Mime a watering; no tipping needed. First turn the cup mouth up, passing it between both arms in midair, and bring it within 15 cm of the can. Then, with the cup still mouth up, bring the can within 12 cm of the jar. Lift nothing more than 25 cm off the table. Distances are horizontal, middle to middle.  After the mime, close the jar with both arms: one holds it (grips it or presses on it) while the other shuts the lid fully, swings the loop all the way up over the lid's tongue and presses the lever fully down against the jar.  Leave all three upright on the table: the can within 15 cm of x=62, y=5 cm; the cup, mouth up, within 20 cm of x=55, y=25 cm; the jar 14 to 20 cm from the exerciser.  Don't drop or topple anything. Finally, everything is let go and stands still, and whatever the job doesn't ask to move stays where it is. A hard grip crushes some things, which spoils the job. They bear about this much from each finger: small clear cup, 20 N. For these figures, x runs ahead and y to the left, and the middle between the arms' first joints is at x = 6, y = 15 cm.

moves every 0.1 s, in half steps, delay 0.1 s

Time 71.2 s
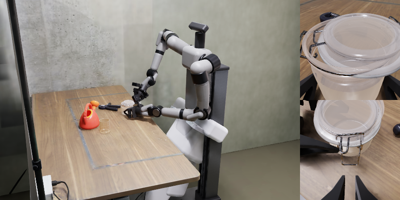C519 R477690775457567440419500558012e532582826 L467695757431523569571500571077e578667686

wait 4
R494510493
R490520488
R493520491
R488518498
R485520505
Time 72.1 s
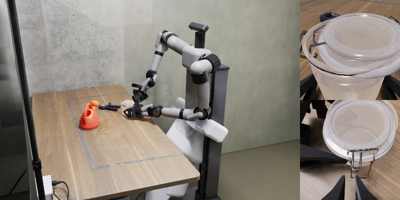C519 R477691770458565437418502557012e531584825 L467695757431523569571500571077e578667686

R486520508
R490516505
R488516508504504500500
R485512507
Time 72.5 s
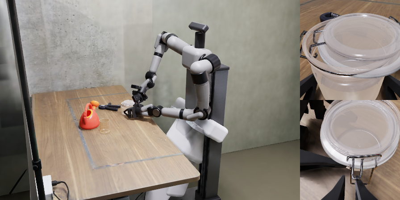C519 R475692768458565437417502556012e530586825 L467695757431523569571500571077e578667686

R486512508
R486514508505504498500
R485512507504504500500
R488510510
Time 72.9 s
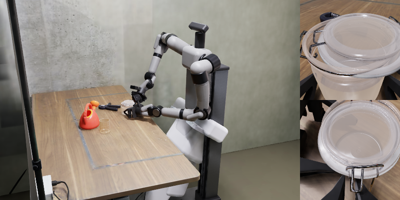C519 R474693767458565437418502557012e529587825 L467695757431523569571500571077e578667686

R491510514
R491510518506504500500
R492508516
R492508516
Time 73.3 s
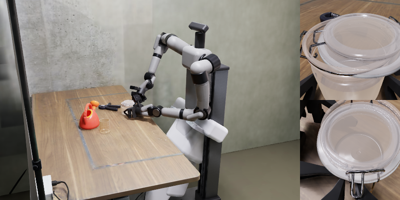C519 R474693766458566437418502557012e528588825 L467695757431523569571500571077e578667686

R493506514
R493506512
R497506509
R497504509
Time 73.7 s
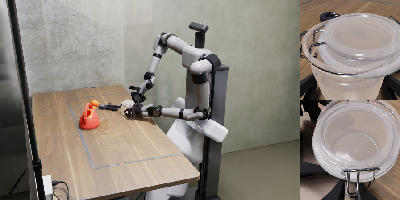C519 R474694767458566438418501557012e528588825 L467696757431523569571500571077e578667686

R497504508
R499504508
R498502506
R498500506
R498500506
R499502504
R499502504
hold
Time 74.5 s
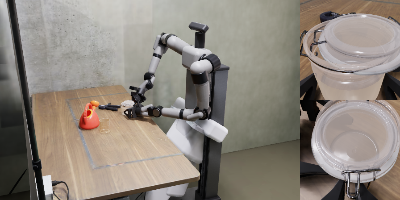C519 R473694768457566439418501558012e528588825 L467696757431523569571500571077e578667686

hold
hold
R505492508498500499500
R512486515
R516480521494498504500
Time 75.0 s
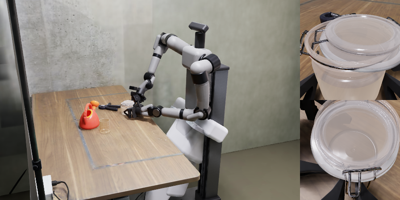C519 R473693770457567439419501558012e529588825 L467695757431523569571500570076e578667686

R520480516489498507500 L499504497
R520494509481496512500 L499504497500498500504
R519508507475496516500 L499504497
R521520508475496516500
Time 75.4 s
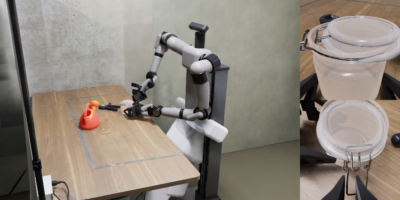C519 R474690773452557434419499559012e530587825 L467695758431522569571500570075e578667686

R523524506476498513500 L499504497
R522522504485498505500 L499504497
R521520501 L499504497
R521516501502498494500 L499504497
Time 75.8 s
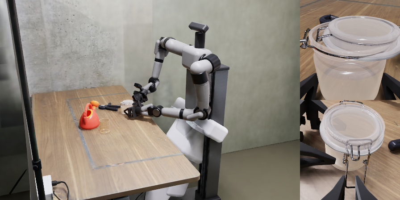C519 R474691774447542427419499558012e528596825 L467695758431522569571500570075e578667686

R522516504502498494500 L499504497
R520516503502498494500
R520516503502498494500
R520514503502498494500
R520514503502498494500
R520514503502498494500
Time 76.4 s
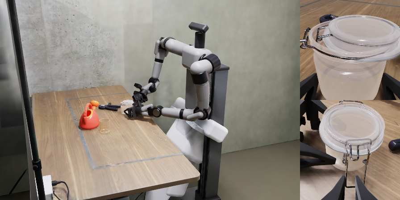C519 R474692774447542427419499558012e528596825 L467695758431522569571500571075e578668686

R518514502
R513506499
R488482481494498504500 L508494512
R484478481493498506500 L507496509500504500504
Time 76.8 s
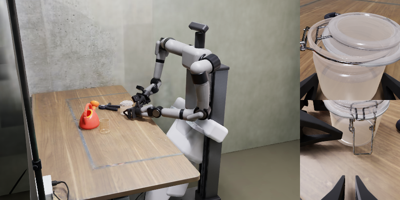C519 R479696777449548429419501559012e528596825 L466696756430522567569500572074e578668686

R492488486 L505496508
R500494489 L502496505
R500496494 L501498503
R500496494 L503498503
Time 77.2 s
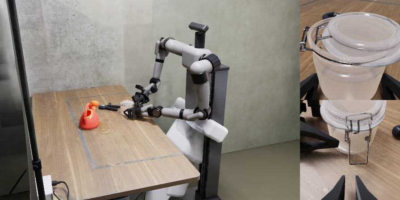C519 R477695777448546428419500558012e528596825 L466696757430523568570500572074e578668686

R500498494
R500498496
R500498496
R500498496
hold
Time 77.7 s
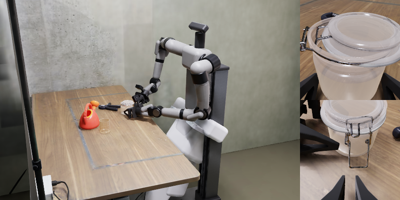C519 R477695776448546428419500558012e528596825 L467696757431523568570500571074e579668686

hold
hold
hold
L497500501500500500514
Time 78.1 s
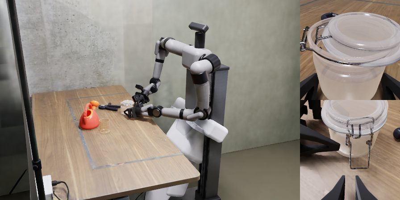C519 R477695776448546428419500558012e528596825 L467695757431523568570500571074e579668686

L497500501500500500510
L496500505500500500507
L493500506
L493500506500500500494
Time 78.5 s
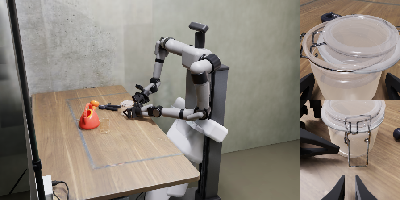C519 R477695776448546427419500558012e528596825 L466695757431523568570500571084e578668686

L495498502500500500494
L496498500500500500488
L496498500500500500488
L497500501500500500488
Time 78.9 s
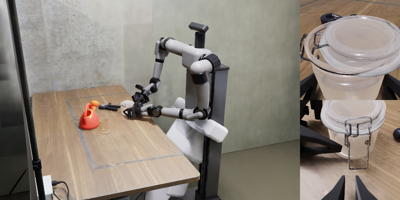C519 R477695776448546427419500558012e528596825 L466695758431523568570500571077e578668687

L497500501500500500494
L498500499500500500494
L498500499500500500494
L500498500500500500504
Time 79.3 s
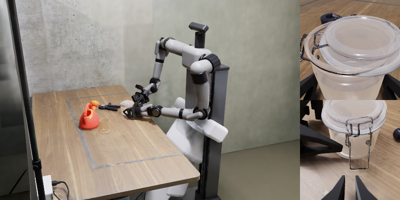C519 R477695776448546427419500558012e528596825 L466695758431523569570500571076e578667687

L500500500
hold
R492500504500496500495
R485498507500494500495
R481502506
R483510506504498500500
R487512501
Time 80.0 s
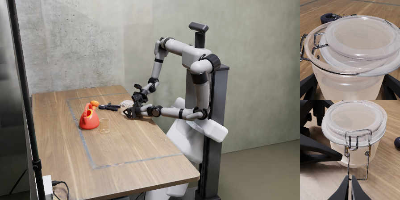C519 R475693773451544424416501555003e527597825 L466695758431523569570500571076e578667687

R485512501
R489514502
R489514502
R489514502
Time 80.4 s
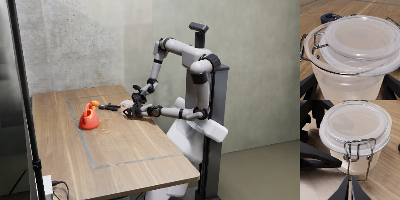C519 R473694770452544424416502554003e527598825 L466695758431523569570500571076e578667687

R486512503
R488512508
R491512512
R493510512 L502500505
